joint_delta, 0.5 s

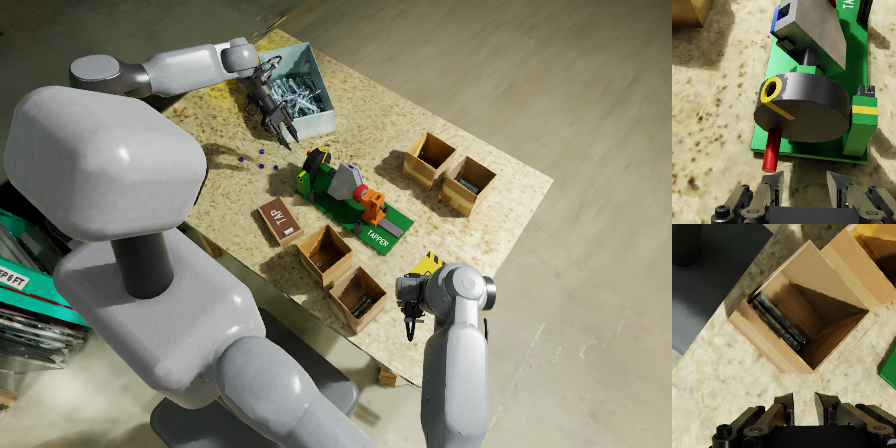R joints 32 -3 -60 121 12 10 -76, 352 -273 173, 14 34 -93, 75 58 33, 19. L joints 147 38 -102 -67 -42 7 67, 571 259 126, 8 -55 -83, -99 -11 -2, 38. Camera -47 -406 1143, 41 33 -85, 63 -77 0

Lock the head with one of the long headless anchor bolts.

R501777484484385581398499 L530640508690515412574498
